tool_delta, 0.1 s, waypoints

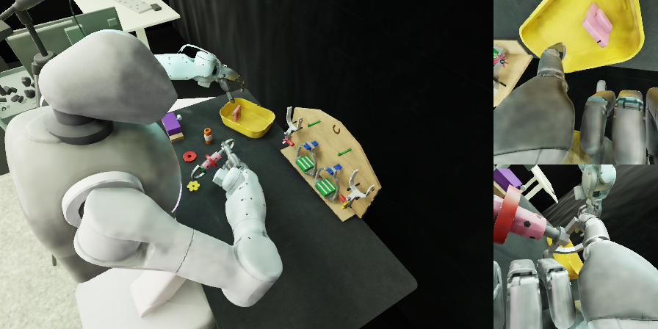R -86 782 702, -61 -13 78, -10 -96 -25, 65, tips -58 -59 202, -56 -138 201, -27 -79 96, -7 -82 91, 12 -87 82. L -55 792 1044, 17 98 -9, 42 1 91, 73, tips -60 54 197, -61 141 197, -26 79 97, -7 82 92, 11 86 82. Camera 926, 0 78 63, 100 0 0

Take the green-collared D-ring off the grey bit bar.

R509504488492488524456i500500500 L500501500500500501502t501502500i500500500m500500500l500500500
